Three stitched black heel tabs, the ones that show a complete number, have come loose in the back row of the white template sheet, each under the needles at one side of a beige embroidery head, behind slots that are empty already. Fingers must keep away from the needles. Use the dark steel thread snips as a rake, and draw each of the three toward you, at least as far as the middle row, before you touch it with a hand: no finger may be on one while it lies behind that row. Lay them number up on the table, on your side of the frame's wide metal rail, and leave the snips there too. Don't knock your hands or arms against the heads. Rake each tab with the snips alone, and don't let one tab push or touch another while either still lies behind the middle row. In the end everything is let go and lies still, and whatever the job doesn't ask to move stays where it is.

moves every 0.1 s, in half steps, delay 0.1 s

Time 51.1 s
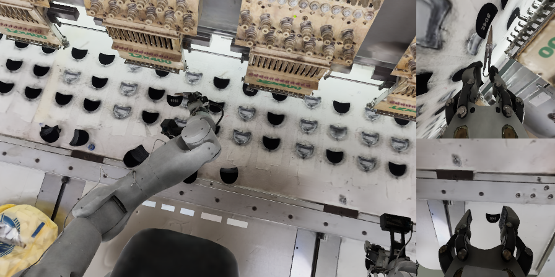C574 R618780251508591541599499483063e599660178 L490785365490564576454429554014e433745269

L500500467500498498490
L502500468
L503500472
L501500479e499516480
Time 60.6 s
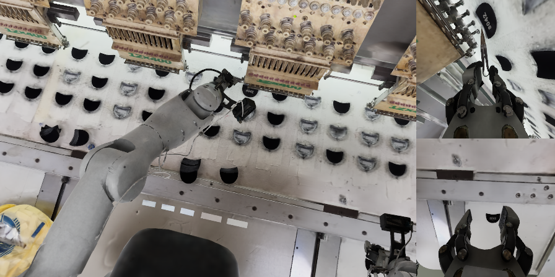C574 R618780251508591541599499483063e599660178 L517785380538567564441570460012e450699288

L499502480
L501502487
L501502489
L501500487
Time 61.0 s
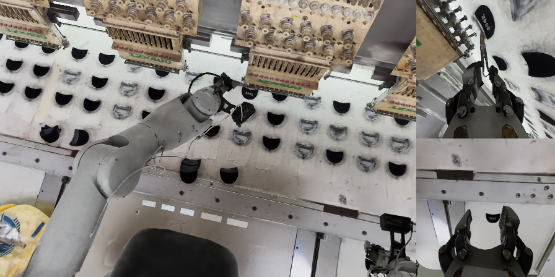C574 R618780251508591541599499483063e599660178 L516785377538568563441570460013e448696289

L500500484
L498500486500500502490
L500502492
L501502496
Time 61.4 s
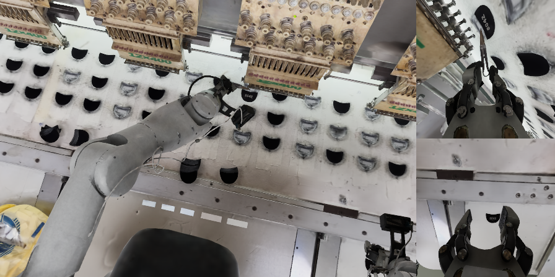C574 R618780251508591541599499483063e599660178 L516785375537568564441570460013e447694289

hold
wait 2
L498502484
L493502473499502502490
L495500479
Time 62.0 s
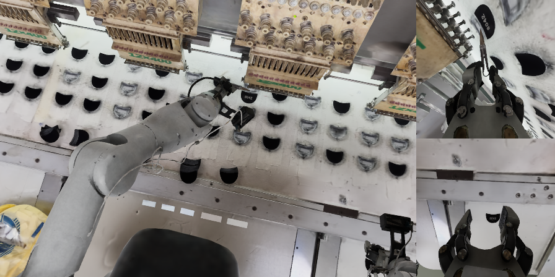C574 R618780251508591541599499483063e599660178 L515785373537568564441570460013e447693290

L495500481
L495500481
L495500481
L497498488
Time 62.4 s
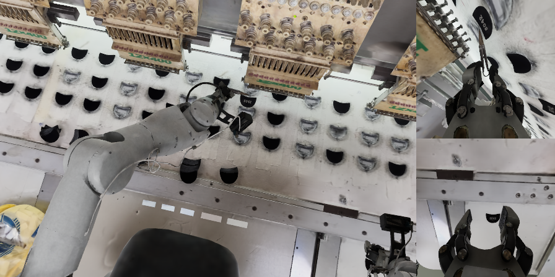C574 R618780251508591541599499483063e599660178 L514785369537568563440569460013e445689290

L498498490
L498498490
L497498488
L497498488
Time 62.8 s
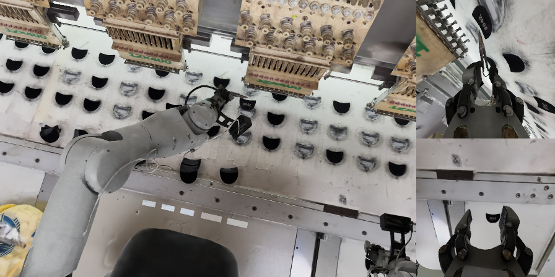C574 R618780251508591541599499483063e599660178 L513785367537569563440569460013e444688290

L497498488
L500498492
hold
hold
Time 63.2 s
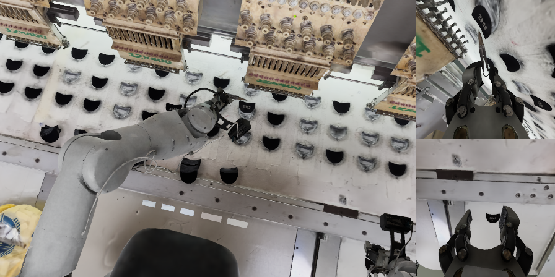C574 R618780251508591541599499483063e599660178 L513785365537569563440569460013e444686290

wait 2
L500498500499500502490
L500498500499502504490
L501500487
L500500475
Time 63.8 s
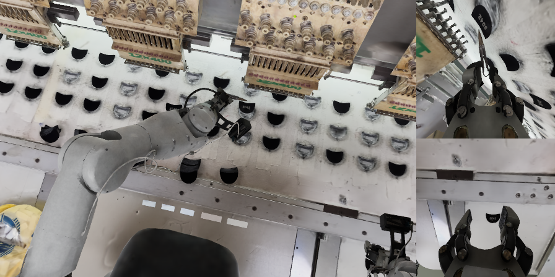C574 R618780251508591541599499483063e599660178 L513785364536569562439568460013e444686290

L498500468
L495500466499500502490
L495500466
L495500466
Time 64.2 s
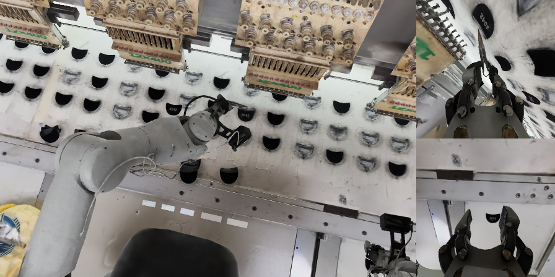C574 R618780251508591541599499483063e599660178 L513785358536569562438568460013e443683290

L496500468
L496500468499502502490
L494500469
L493502471
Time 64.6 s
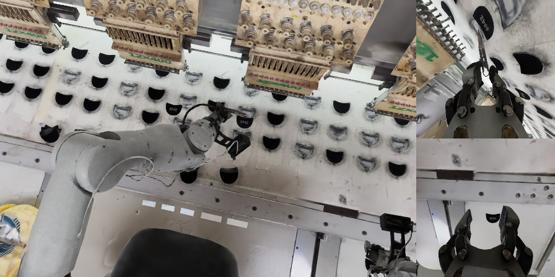C574 R618780251508591541599499483063e599660178 L512785352536570562438567460013e443680290

L495502479
L498496490
L500492498
L500482506
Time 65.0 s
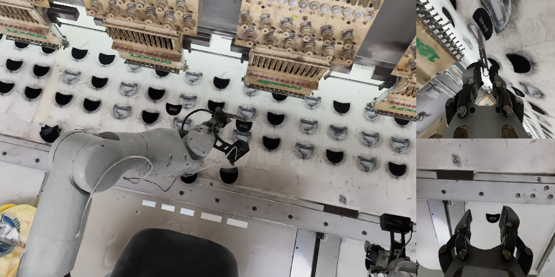C574 R618780251508591541599499483063e599660178 L511785349536570562437567460013e442678290

L501474512
L502480508
L501492504
hold
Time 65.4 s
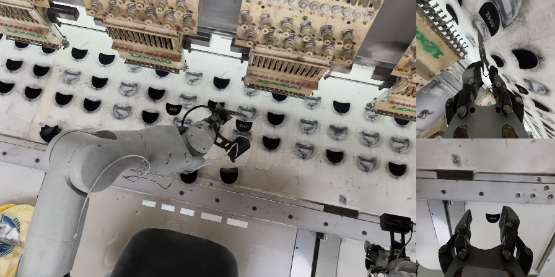C574 R618780251508591541599499483063e599660178 L511781350536570562437567460013e442676290

hold
L494498493496498499490
L488494487491496498490
L480484472482496492490
L473478459474494488490
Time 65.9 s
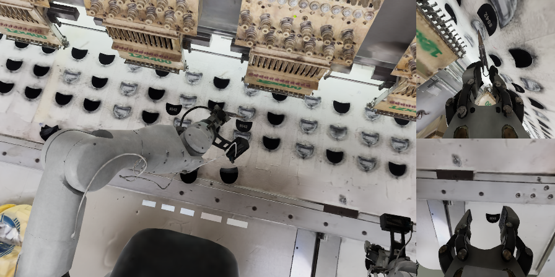C574 R618780251508591541599499483064e599660178 L510781348536573559439566456013e439674290

L463476454472492489490
L462478448470492487490
L459486446472492489490
L459494445477492490490
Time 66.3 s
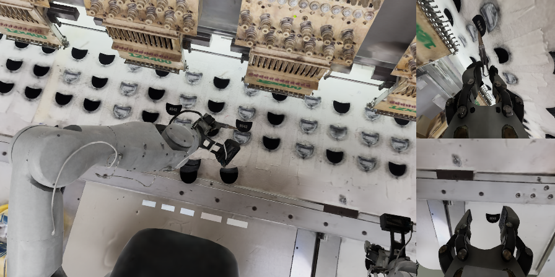C574 R618780251508591541599499483064e599660178 L502777338540580545448560439013e427668290

L458502443477494491490
L456504443479496491490
L453506446479494491490
L453508444477494491490
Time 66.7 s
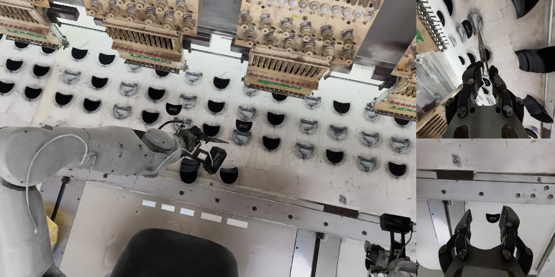C574 R618780251508591541599499483064e599660178 L494777326544583534455553428013e415665289

L455506446479494491490
L453506444479494491490
L453506444477494491490
L453506444477494491490
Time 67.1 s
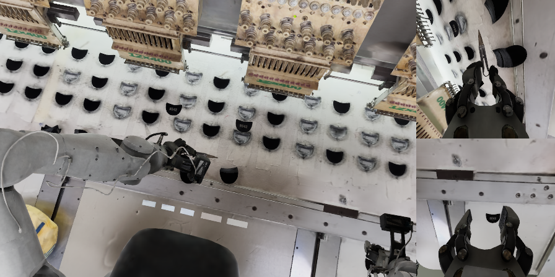C574 R618780251508591541599499483064e599660178 L485778315549584523462544419013e403665287

L455506446479492491490
L453508444479494491490
L453506444477494491490
L453506444478494493490
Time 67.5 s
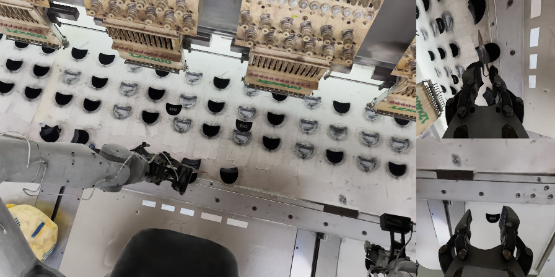C574 R618780251508591541599499483064e599660178 L476779304554583512468533411013e392666283

L454506444479494491490
L454506444479494491490
L453508444477492491490
L455506446479494491490
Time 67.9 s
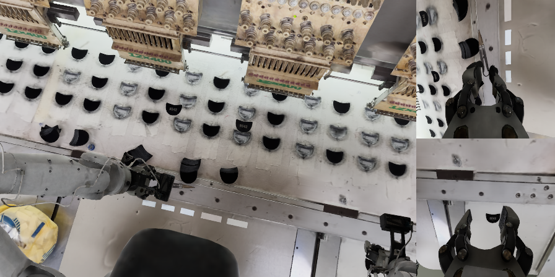C574 R618780251508591541599499483064e599660178 L468780294558581503473523406013e382667278

L455506446479494491490
L455506446479494491490
L458514449482494492490
L461520452484494494490
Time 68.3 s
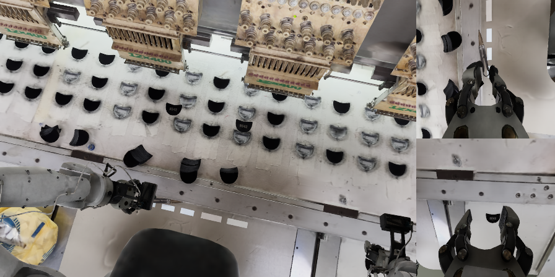C574 R618780251508591541599499483064e599660178 L459781281564576493479509403013e372670271

L468528457487496497490
L474534463491498498490e496516501
L484526477
L484524479496500501490
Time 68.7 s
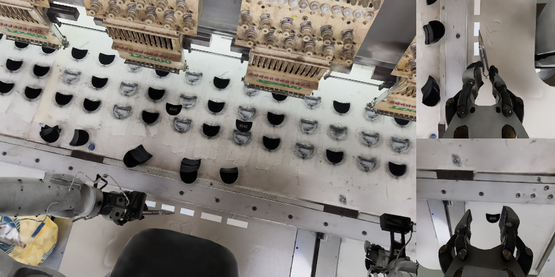C574 R618780251508591541599499483064e599660178 L453786274567574489482502402013e368674268

L487524481496500499490
L485526481
L488520487
L491516490
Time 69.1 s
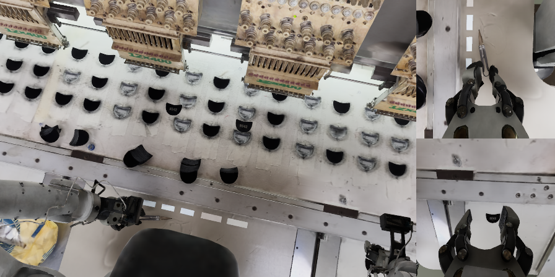C574 R618780251508591541599499483064e599660178 L451791270567573488482500402013e368676269

L494514491498500500490
L494514493
L495512495498500499490
L494512493
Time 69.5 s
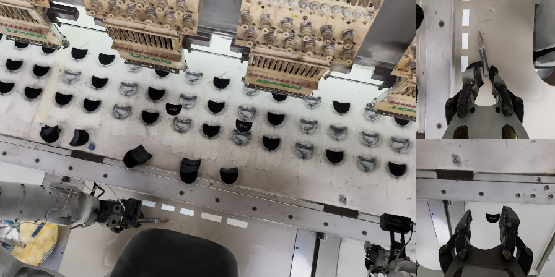C574 R618780251508591541599499483064e599660178 L450793269567573487482499402013e368678270

L497512495
L500510498
L500506500
hold
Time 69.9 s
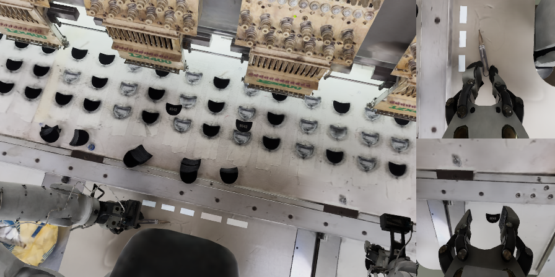C574 R618780251508591541599499483064e599660178 L450795268568572487482499402013e368680270

hold
hold
R495500503 L498502500500500500526
R490500509 L498502500500500500526
